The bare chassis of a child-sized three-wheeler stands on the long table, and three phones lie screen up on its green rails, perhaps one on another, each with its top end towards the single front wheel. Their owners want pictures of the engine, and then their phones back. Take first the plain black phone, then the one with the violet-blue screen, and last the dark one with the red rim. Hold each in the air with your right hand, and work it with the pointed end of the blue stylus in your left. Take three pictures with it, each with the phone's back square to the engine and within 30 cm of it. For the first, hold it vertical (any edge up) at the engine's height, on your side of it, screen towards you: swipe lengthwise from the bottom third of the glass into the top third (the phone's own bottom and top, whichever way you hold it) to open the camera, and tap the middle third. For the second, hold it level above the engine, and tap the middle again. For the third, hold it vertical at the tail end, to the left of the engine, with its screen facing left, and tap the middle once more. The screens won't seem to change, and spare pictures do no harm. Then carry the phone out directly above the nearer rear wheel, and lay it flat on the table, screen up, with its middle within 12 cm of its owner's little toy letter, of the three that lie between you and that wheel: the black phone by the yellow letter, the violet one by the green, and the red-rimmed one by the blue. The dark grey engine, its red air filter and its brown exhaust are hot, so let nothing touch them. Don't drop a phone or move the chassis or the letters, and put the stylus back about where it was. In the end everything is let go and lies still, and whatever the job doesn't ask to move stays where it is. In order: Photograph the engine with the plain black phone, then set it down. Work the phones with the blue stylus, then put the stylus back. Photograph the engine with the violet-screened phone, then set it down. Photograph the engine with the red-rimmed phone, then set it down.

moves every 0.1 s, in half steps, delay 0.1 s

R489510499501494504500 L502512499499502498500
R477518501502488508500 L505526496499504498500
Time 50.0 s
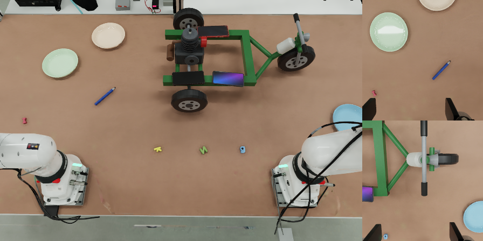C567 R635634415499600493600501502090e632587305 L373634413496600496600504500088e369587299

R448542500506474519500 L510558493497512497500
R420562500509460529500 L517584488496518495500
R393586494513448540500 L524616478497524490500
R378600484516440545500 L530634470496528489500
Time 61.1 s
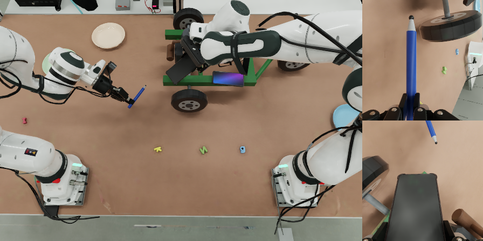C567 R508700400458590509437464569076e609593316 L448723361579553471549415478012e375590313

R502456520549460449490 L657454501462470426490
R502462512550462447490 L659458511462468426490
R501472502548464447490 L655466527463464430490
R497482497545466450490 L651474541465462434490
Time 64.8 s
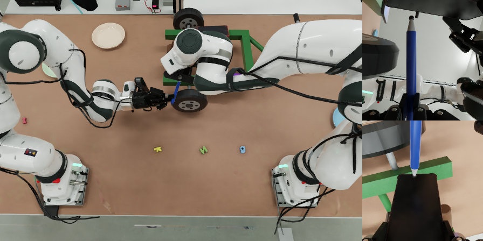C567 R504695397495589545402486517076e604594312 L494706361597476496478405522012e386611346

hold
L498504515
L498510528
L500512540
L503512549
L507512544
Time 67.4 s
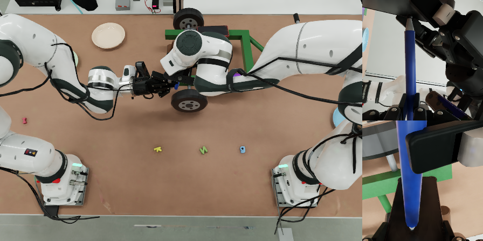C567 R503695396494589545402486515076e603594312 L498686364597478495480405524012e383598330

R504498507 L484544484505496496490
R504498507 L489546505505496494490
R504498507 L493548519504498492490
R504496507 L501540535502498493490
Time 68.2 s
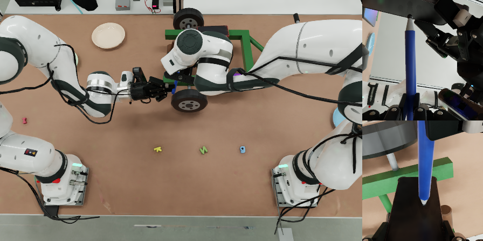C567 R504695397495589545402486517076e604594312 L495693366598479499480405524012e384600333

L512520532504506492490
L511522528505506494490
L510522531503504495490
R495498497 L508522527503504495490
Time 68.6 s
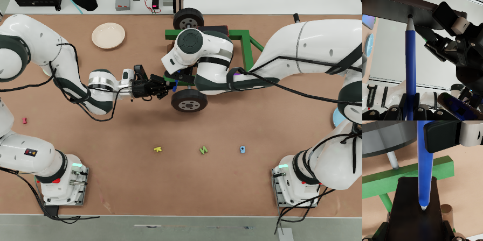C567 R504695398495589545402486517076e604594312 L496693368598478498479405523012e384602335

R494498494 L508522525503504495490
R494498494 L507522523503504495490
R494498494 L507520523503504495490
R494498494 L503516497503504495490
R494500494 L497512471503504495490
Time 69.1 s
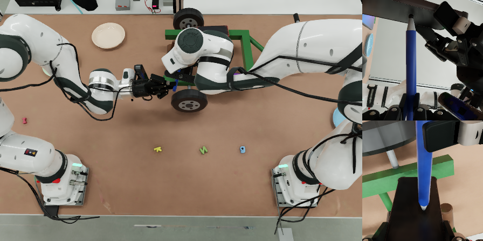C567 R504695398495589545403486517076e604594312 L496694368598478497480405523012e384602336

R496494501497502503490 L498504467499504496490
R499490511494504506490 L498496467497506497490
R509478535486514515490 L499472475490512501490
R518466557481522521490 L500448485484518503490
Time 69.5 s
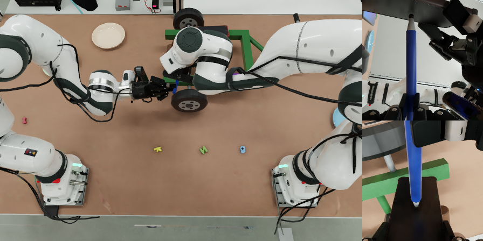C567 R502694396492590542403483519076e604594312 L497694365597478496480405525012e384601334

R526452582472530532490 L499416503473526508490
R528440596466538540490 L500394519469532514490
R529436598462542547490 L502382541465532521490
R527436594459544550490 L507378555464530526490
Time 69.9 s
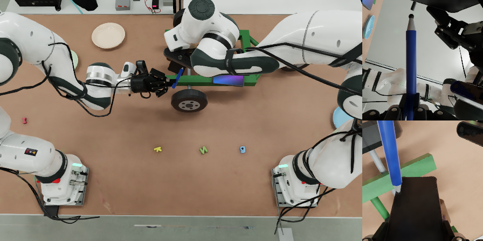C567 R503685406480594528413470539076e606594315 L497681368597480487487411543012e382597327

R526444584457544551490 L513378567463526530490
R526452578453544552490 L516380577461522531490
R529464573451544551490 L521382588461518531490
R529474573449544552490 L522384598461516531490
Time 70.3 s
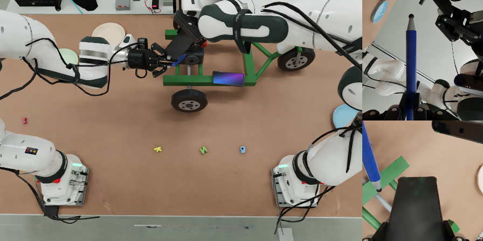C567 R506677416460590514432460561076e609594318 L498664377597489480503419559012e379592318

R530486576447546552490 L528392611461512531490
R531496580445548553490 L532398622460510533490
R531508580445548551490 L537418633460506533490
R533516578443548551490 L543436644460504531490
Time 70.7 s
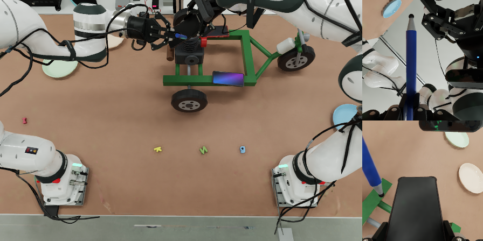C567 R510671425434575503464465586076e613594323 L501643393597503476520438575012e379592317

R530522568443544547490 L549470650463500528490
R529524560445540544490 L553498655463498528490
R527524546451534538490 L553524643468496525490
R524522537458530532490 L551536629473496521490
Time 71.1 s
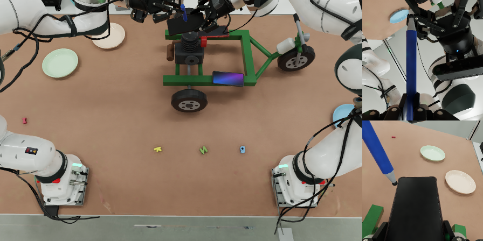C567 R512671431419559500486481597076e614596327 L504635410597513478526454585012e380595325

R521522527467522523490 L544540600481498514490
R520522517475516514490 L536538575487498510490
R518522511482510508490 L528532550492500507490
R518522509486508502490 L521528533495502506490
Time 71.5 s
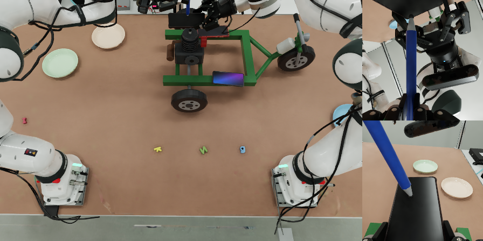C567 R513671434413548500497493600076e615598331 L508637422596517479526465590012e383601335

R519522509488508502490 L515524522
R519522509489508499490 L514524519
R522524510489508499490 L514524517
R520522511489506499490 L513526515
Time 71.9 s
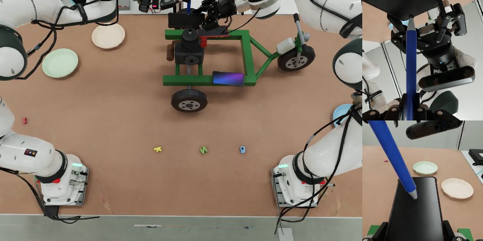C567 R514672434412548500498495600076e616598331 L509638424596518479526466590012e384603337

R513516508494504500490 L513524515
R504508505 L510516513
L505508509
R495496497
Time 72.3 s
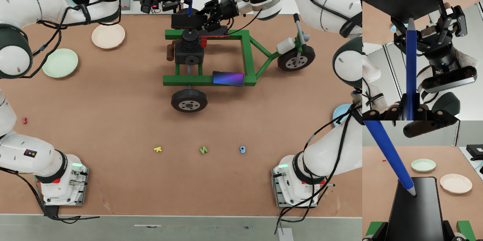C567 R516674435412548501500498600076e616598332 L510641425596519478528467590012e385605339

R496494499 L497494499
R498494501 L496494495
R501494502 L496496493
R501494502 L496498493
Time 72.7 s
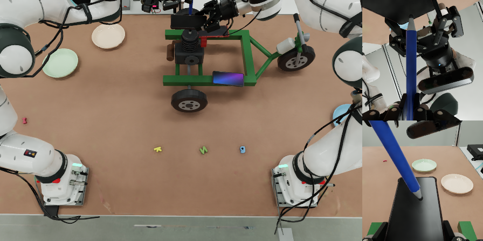C567 R515675435412548501500499600076e616598332 L511641426596519478527467590012e386606340

R501494502 L495498491
R501496502 L495498491
L495498491
L496498493
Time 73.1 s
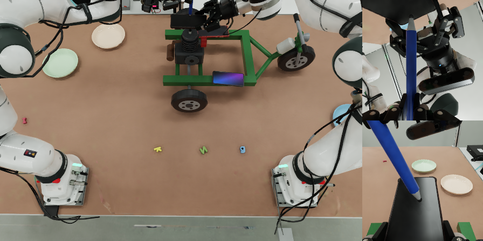C567 R515674435412548501500498600076e616598332 L511641426596519478528467590012e386606340

L496500493
L496500493
L496502495
L496504495
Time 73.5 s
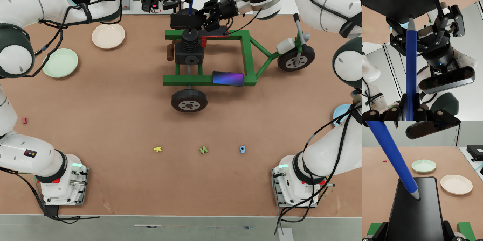C567 R515674435412548501500498600076e616598332 L511640426596519477528467590012e385606340

L497504497
L497504499
hold
hold
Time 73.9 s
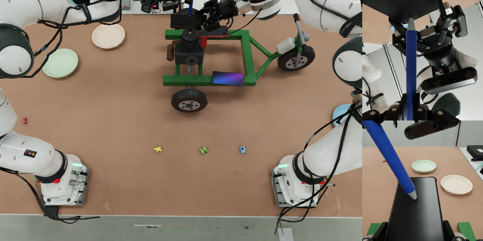C567 R515674435412548501500498600076e616598332 L511641425595519477528467590012e385605340

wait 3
L510512499
L520526498
L520532498
L520532502
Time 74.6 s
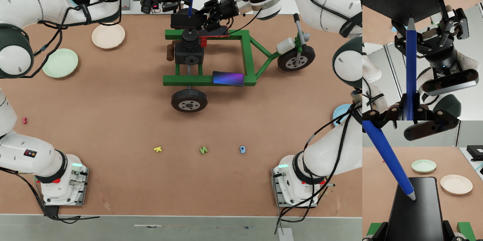C567 R515674435412547501500498600076e616598332 L510642425595520477528468590012e385605340

L518530505
L515528508
L516526510
L516528510
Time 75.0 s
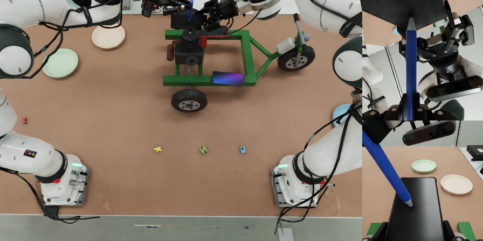C567 R516674435412548501500498600076e616598332 L511645424595521477529469590012e385605339

L516526510
L516526512
L516524512
L516524512
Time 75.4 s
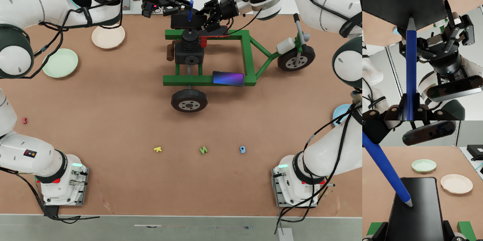C567 R516674435412548501500499600076e616598332 L511646424595521477529468590012e385605339

L516502512
L518480511
R495496497501500496490 L512472511505502496490
R492496496499500490490 L505466511509504495490
R486498490499502477490 L482460508525512494490
R483502486501504464490 L461460502537520492490
R471502482505508450490 L428470497556532491490
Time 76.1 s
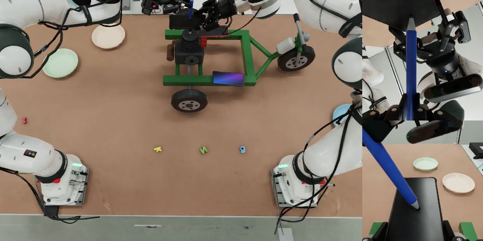C567 R514673434415552499499499600076e615598331 L510643424595521476530462588012e385605340

R461500476507510443490 L402482495566540490490
R450500474513512440490 L387504495572544488490
R444504476519514440490 L383522495571546486490
R442512482523516440490 L385544494571548486490
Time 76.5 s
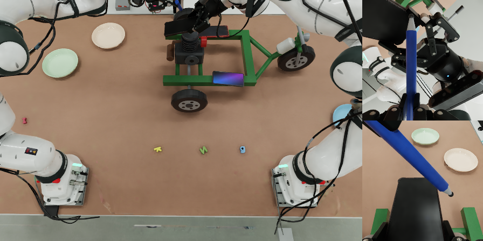C567 R506673428437577505502495600076e610597326 L493644423590527465544433560012e380605341

R441518487528516443490 L389558493569550487490
R437526492533518446490 L389574493567552485490
R431534501538520448490 L387584495565554486490
R425548509545522450490 L382596497564558484490
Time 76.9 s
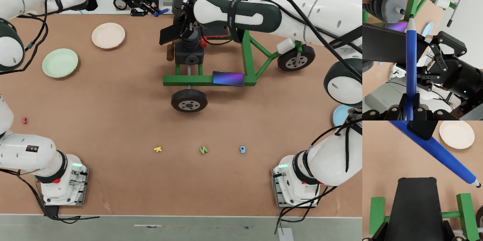C567 R498673421464591522507479598076e602598322 L475655420581537455551416521012e376606343

R422558512550522451490 L378602498564562484490
R423568516557524453490 L379606500563566487490
R426572519561524454490 L379606502563568487490
R429576522568524456490 L391606507561572487490
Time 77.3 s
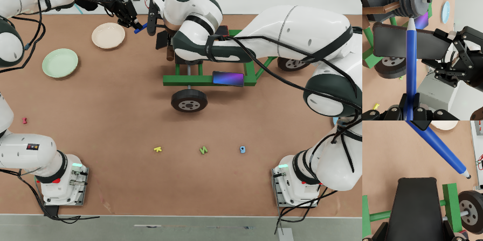C567 R488681419491587548510452587076e589604319 L454673418567551446546414477012e373608346

R434578523572524456490 L398606509559574488490
R436580524576520462490 L418608513558574490490
R438580523579516463490 L433610519554574492490
R443576524580510467490 L460612525551568495490
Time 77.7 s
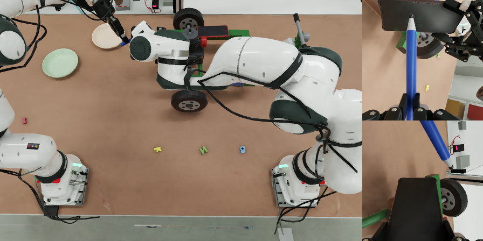C567 R482691418512569572509427568076e575615314 L440688417550564442530424442012e372610348

R448572522578508469490 L482614531547564496490
R453560519569502474490 L505604530539556496490
R457550518562500477490 L517594526531548499490
R464532518547496483490 L517572522521536500490
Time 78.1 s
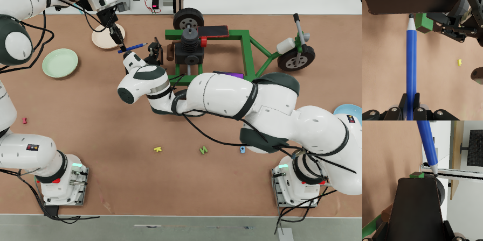C567 R476703417525535590499407536076e560634308 L435706420532578446506441419012e375613351

R472520517536496487490 L517552520516526499490
R481508519524496490490 L512530517510516499490
R489500518517496493490 L507514517506510498490
R493498517510496493490 L504508513504506499490
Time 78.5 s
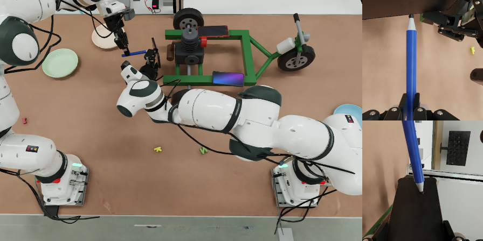C567 R474706418526524594496403525076e555644306 L436712421527581447499446416012e377615352

R494500514508496493490 L504506513504506499490
R495504512508496493490 L506506513504504499490
R497508511508496491490 L506504513
R499510511506498494490 L507504510
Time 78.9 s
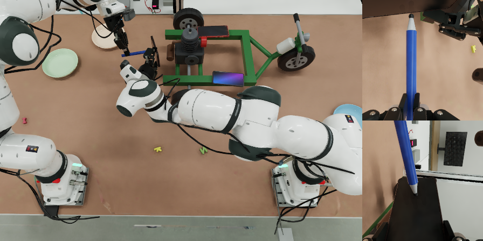C567 R473704418525522594495403523076e555645306 L436712421526581448498446416012e377615352

R499510509505498494490 L507504508
R497506505 L505502509
R497500503 L504502507
L502500506
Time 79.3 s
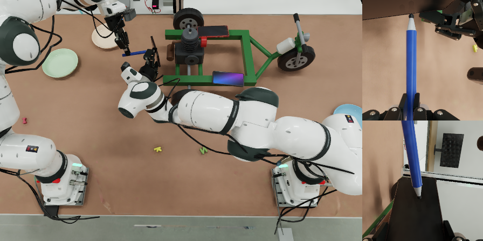C567 R473706419525519595493403521076e555647307 L437712422526582448497447415012e378616353

R501496502
hold
L499498496
L499498496
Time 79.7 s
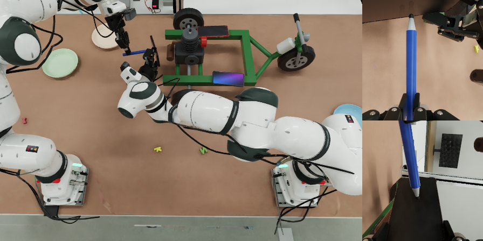C567 R473705420525518595493402521076e554647307 L437712423526582448497447415012e378617353

L498498494
L498498494
L499498496
L497498497
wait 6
L510500497
L520502496
L527502498
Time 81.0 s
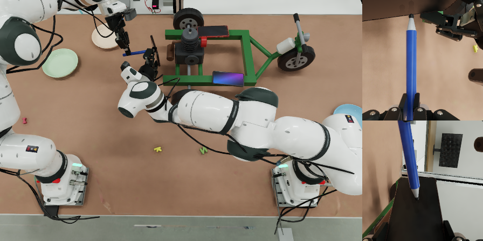C567 R473705420525518595493402521076e554647307 L438712422526581448496447415012e378617353

L532502501
L531502505
L530502509
L529504512
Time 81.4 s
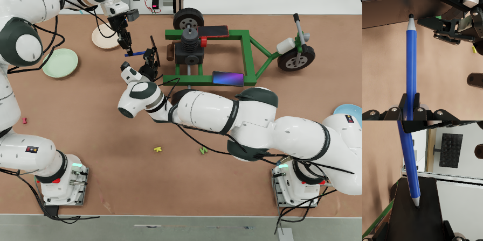C567 R473706419525519595493402521076e554647307 L440712422525582448495447415012e379617353

L529506514
L524506511
R497498497 L522506510
R494498495 L519506509
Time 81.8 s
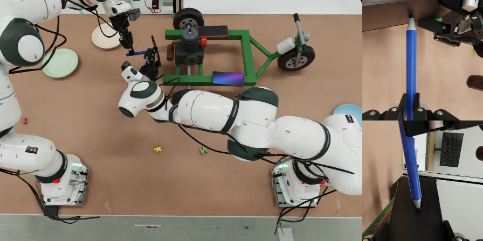C567 R474706420526519595493403521076e555647307 L442712422525582448495447415012e380617353

R492498496 L518506509
R492498496 L497506503
R493498498 L474506498
R496492489494498502490 L465506496
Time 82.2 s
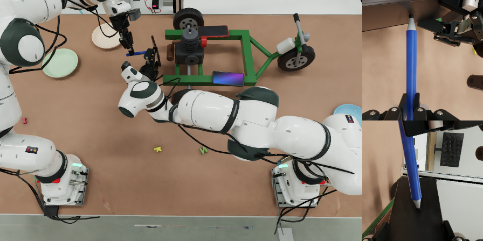C567 R474706420526519595493403522076e555646307 L442712422525582448495447415012e380618354

R500488481489500504490 L458506494
R518472459473500506490 L450502488
R537460438457500509490 L444498482
R571448411437500513490 L441496479499502498490
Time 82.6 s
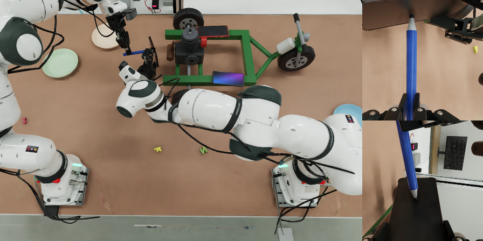C567 R471703415522527594495404529076e558638306 L436713423526581448498446416012e377617354

R600434389424502518490 L440492475
R633432375416500518490 L450490474
R656436369414496519490 L463490474
R671448369414492521490 L475492474
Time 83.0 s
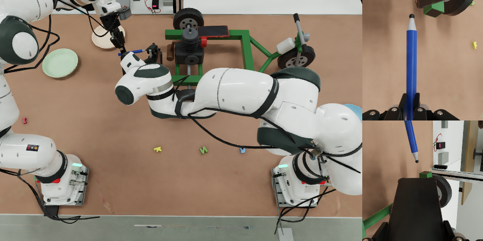C567 R482690400518561577502421562076e575613304 L431712423527581447498446416012e375616353

R677460369417490522490 L483494474
R666480367418486526490 L485496473
R651494365418484532490 L486498475
R606524364421482537490 L485498478
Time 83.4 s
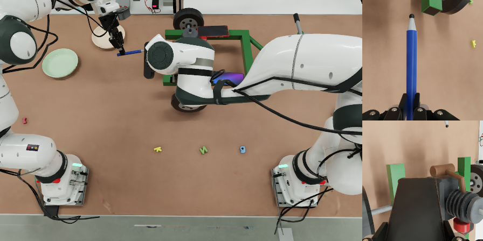C567 R501683384506586550504449586076e600593303 L430712422527581447497446416012e375615353

R570544367427482542490 L483502480
R514578378438484544490 L482506483
R474604391447486544490 L480506483
R437626413460492540490 L483506484
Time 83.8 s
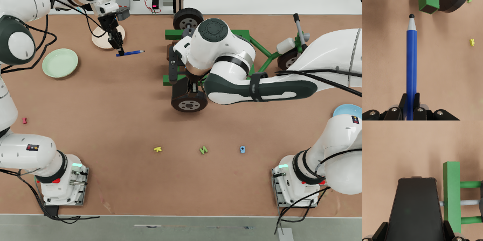C567 R509688362482597515498484599076e620587300 L429712421526581447497446416012e375614352

R415640428470496532490 L484506484
R398650442481502527490 L487506485
R386658450488506521490 L489506485
R388662457493510517490 L491506486
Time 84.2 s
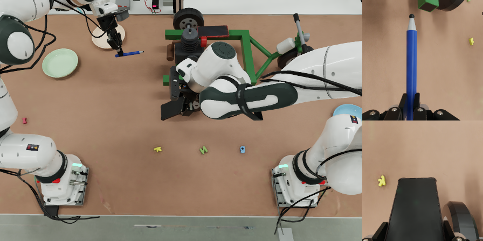C567 R497708346461592498493500600076e611590300 L429712420526580446497445416012e375614351

R396660461496512514490 L491506486
R409644472497514511490 L491506486504500499490
R421630483497514509490 L491506486
R443614499496514508490 L492504488
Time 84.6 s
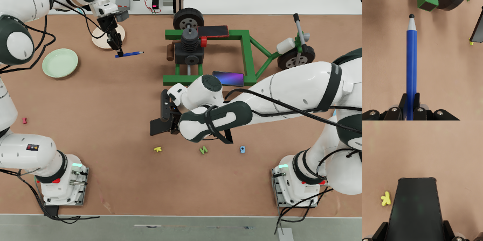C567 R485729336455589499495499600076e593597302 L429712420526581447497446416012e374614351

R461604510495512506490 L490504488
R482594522495512504490 L490504488
R494590527494510502490 L490504488
R502584527494510502490 L492504488
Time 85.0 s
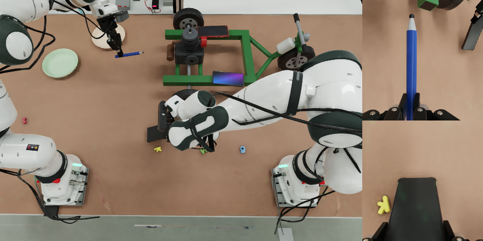C567 R483740334454589500496498600076e584603306 L428712420526581447496446416012e374613350

R508582525494510502490 L495502491
R505578522494510502490 L498500494
R504578520492510500490
R502578518491512499490 L504498501
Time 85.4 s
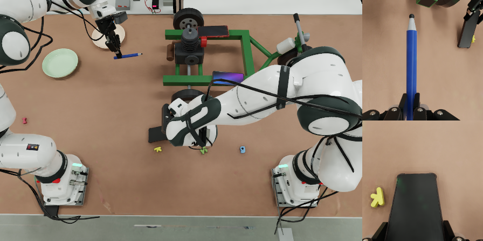C567 R486746335452588501495497600076e582607313 L427713418526581448496447415012e374611349

R497576518491512499490 L505500503
R495568516491512499490 L505500503
R492560515491512499490 L505500503
R492550513491512499490 L505500503
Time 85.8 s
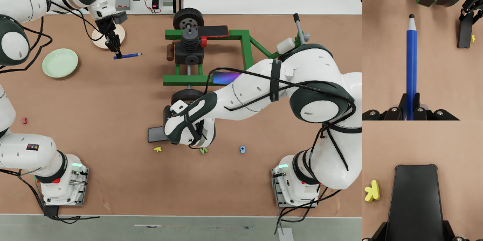C567 R487751335453588500495497600076e581611321 L427713418526581448496447415012e374611349

R493542513492512500490e485544547 L505500503
R493536511492512500490e488538542 L505500503
R495534510489514499490e489534537 L505500503
R501534510489514499490 L505500503
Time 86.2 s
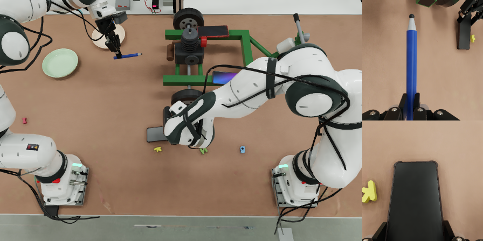C567 R486753336452588501495496600076e580614325 L427713418526581448496447415012e374611349

R499528511491512499490 L505500503
R499522509494508500490e490520514 L503500503
R497514509497506499490 L503500503
R497508505e492510502 L501500504
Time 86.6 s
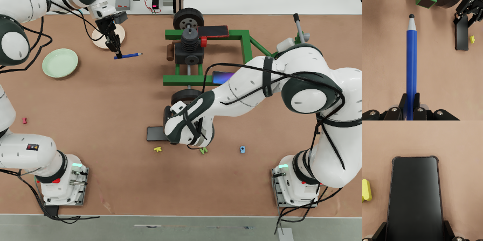C567 R486756336453588499499500600076e580616327 L427713418526581448496447415012e374611349

Re494504495 L501502504
R499496498 L501502504
R501496497 L501502504
R501496496e498498492 L501502504
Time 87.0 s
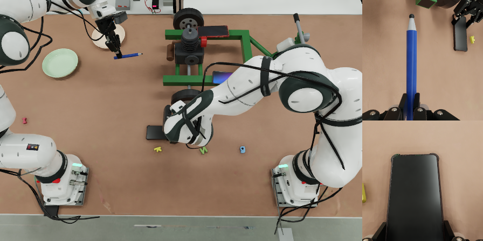C567 R486757337453588500502501600076e579617328 L427713418526581448496447415012e374611349

R501496496 L501502504
R503496495 L501502504
R504496492
R504494492
